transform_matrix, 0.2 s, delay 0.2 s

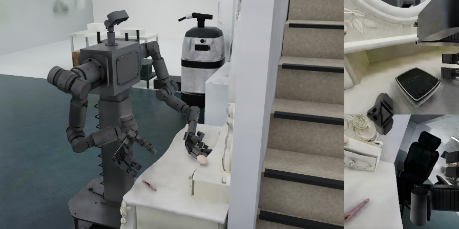R 364 -427 186, 94 1 -34, 9 95 29, 124, tips -60 -28 152, -103 -170 146, -79 -190 142, -6 -90 64. L 496 86 34, 81 20 -55, 32 -94 13, 116, tips -60 53 145, -90 184 128, -67 208 124, -11 105 33. Camera 942 -1679 892, -32 88 -34, 94 34 0
right matrix: -0.323 0.091 0.942 0.364 0.304 0.953 0.012 -0.427 -0.896 0.290 -0.336 0.186; gripper: 0.124; thumb: -0.060 -0.028 0.152; index: -0.103 -0.170 0.146; middle: -0.079 -0.190 0.142; ring: -0.006 -0.090 0.064
left matrix: 0.487 0.324 0.811 0.496 0.283 -0.937 0.205 0.086 0.826 0.130 -0.548 0.034; gripper: 0.116; thumb: -0.060 0.053 0.145; index: -0.090 0.184 0.128; middle: -0.067 0.208 0.124; ring: -0.011 0.105 0.033

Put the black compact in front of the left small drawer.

right matrix: -0.324 0.091 0.942 0.364 0.305 0.952 0.013 -0.427 -0.895 0.291 -0.337 0.186
left matrix: 0.490 0.317 0.812 0.508 0.288 -0.938 0.192 0.087 0.823 0.140 -0.551 0.032; gripper: 0.081; thumb: -0.058 0.068 0.138; index: -0.076 0.159 0.130; middle: -0.053 0.184 0.130; ring: -0.011 0.105 0.032
